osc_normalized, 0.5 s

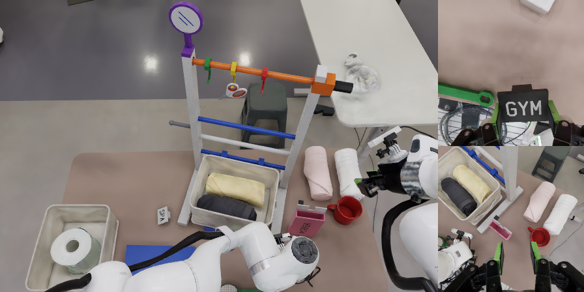R 403 -393 456, 45 23 -87, 51 -86 4, 42. L 237 -223 51, 0 0 -100, 30 -95 0, 62. Camera 3 -10 1233, 55 0 -84, -1 -100 0

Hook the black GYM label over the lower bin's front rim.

[0.031, 0.395, -0.019, -0.113, 0.107, 0.203, 0.03, 0.111, 0.125, 0.221, 0.013, -0.241, -0.052, 0.50]
